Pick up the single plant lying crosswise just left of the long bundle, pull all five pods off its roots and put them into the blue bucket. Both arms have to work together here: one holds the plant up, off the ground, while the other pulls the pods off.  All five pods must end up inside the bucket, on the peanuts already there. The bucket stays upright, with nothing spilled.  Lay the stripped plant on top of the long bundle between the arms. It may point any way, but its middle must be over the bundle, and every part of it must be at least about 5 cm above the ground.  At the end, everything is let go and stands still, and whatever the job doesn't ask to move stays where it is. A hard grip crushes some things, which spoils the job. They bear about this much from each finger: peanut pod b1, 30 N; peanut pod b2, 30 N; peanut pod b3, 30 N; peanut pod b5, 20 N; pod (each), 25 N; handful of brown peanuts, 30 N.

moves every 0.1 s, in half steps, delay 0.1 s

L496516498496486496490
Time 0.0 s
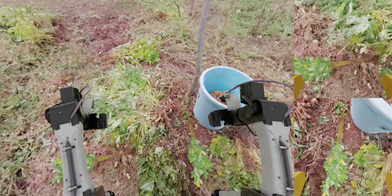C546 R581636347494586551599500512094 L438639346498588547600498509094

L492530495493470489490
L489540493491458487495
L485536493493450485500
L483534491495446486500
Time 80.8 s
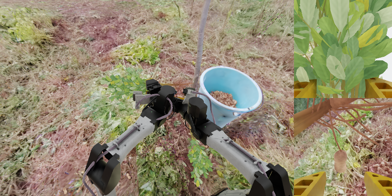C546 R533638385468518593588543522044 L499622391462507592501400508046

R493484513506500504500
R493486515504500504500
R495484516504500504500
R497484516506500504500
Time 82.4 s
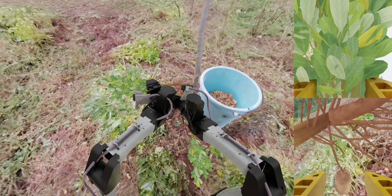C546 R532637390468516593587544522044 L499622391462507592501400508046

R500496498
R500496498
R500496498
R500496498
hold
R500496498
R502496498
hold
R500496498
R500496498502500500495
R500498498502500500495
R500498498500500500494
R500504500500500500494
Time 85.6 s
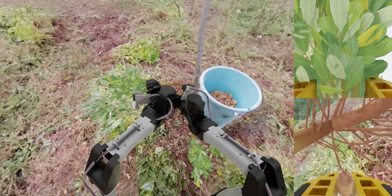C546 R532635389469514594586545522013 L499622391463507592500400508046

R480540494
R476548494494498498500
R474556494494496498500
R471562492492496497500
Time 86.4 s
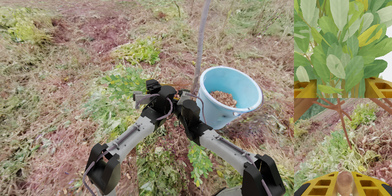C546 R528643387468514594587544523013 L499623391463507592501400508046

R554510452490514495500
R572478456494516496500
R579468464496518496500
R588472481496518496500
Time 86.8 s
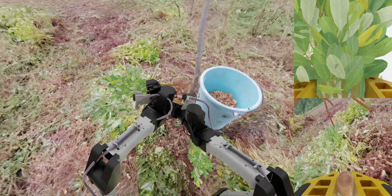C546 R536641379473520594589543516013 L499622391463507592501400508046

R587474495495518494500
R584466503495516494500
R554458504500510496500
R553440510506508498500
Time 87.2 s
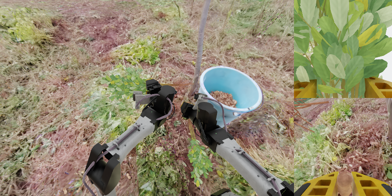C546 R551641378485527595592540504013 L499622391463507592501400508046

R561442515502508496500
R577444520500510496500
R551452516502506496500
R546464526500504496500
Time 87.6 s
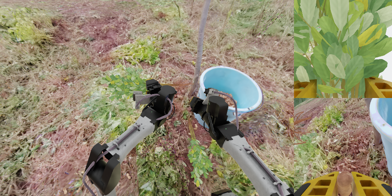C546 R562633380492527596592538497013 L499622391463507592501400508046

R553478536496504496500
R570480548495508494500
R549484536496504496500
R545482540498504494500
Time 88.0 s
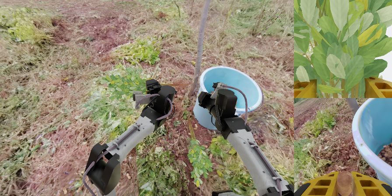C546 R572631385498531595593536491013 L499622391463507592501400508046

R551482544496506494500
R566482555496508494500
R551488542496506496500
R551488542496506496500
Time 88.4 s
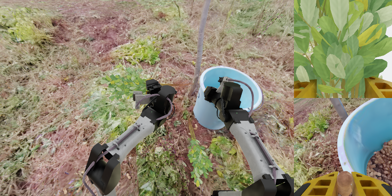C546 R581630391503533594593534485013 L499622391463507592501400508046

R554486547496506494500
R570482556496510494500
R553492542496506494500
R553498540496508494500
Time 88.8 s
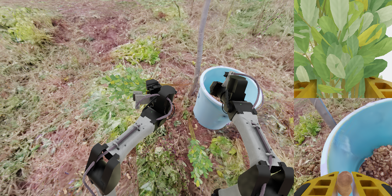C546 R591628398509535593593531479013 L499622391463507592501400508046

R559500545495510494500
R574502554493512493500
R559506541495510494500
R555522537491510493500
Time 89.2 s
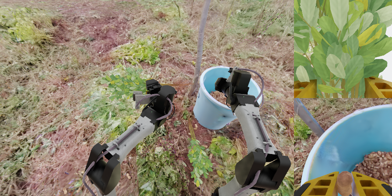C546 R600629404515538591592528473013 L499622391463507592501400508046

R557532535486512495500
R563536535484514495500
R560558529474512498500
R549570520464508503500
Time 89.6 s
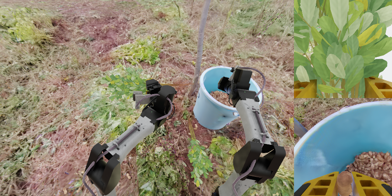C546 R607636408519548586591524467013 L499622391463507592501400508046

R537576513461504505500
R529578508463502505500
R520564506474502504500
R512566503476500504500
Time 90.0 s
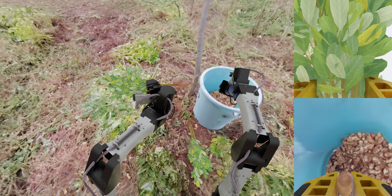C546 R611649408518567572590519460013 L499622391463507592501400508046

R506572496475500506500
R506580495471500508500
R504590494469502508500
R504594494469502508500
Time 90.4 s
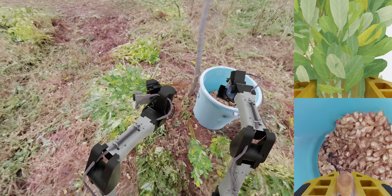C546 R610661405515579560589516457013 L499622391463507592501400508046

R504590494471502508500
R503590492469502508500
R503590492469502508500
R502584494471502508500
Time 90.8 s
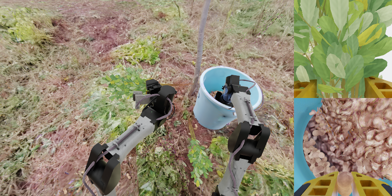C546 R609676402511589545588512455013 L499622391463507592501400508046

R504562500482502505500
R504550502486502503500
R502544500486502503500
R502548498484502503500
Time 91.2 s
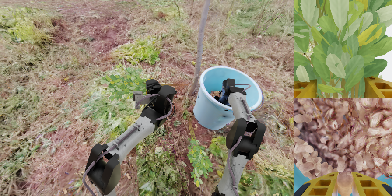C546 R609684400508593535588510454013 L499622391463507592501400508046

R502546500486502503500
R504540502488502503500
R504532504492502501500
R504528504492502501500
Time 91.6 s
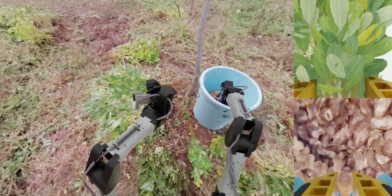C546 R608689399507595529588508453013 L499622391463507592501400508046

R502530502492502501500
R502532502492502501500
R502532502492502501500
R502528502492502501500
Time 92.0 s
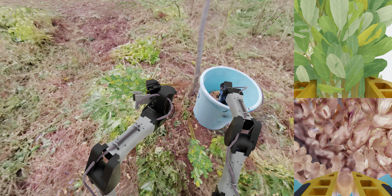C546 R608691399506596527588508453013 L499622391463507592501400508045

R504522502494502502500
R504516504
R504512506
R504512506
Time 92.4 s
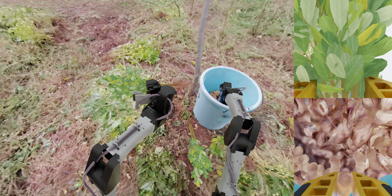C546 R608693399506597525588507453013 L499622391463507592501400508045

R504512506
R502514502
R502510500
R502504500
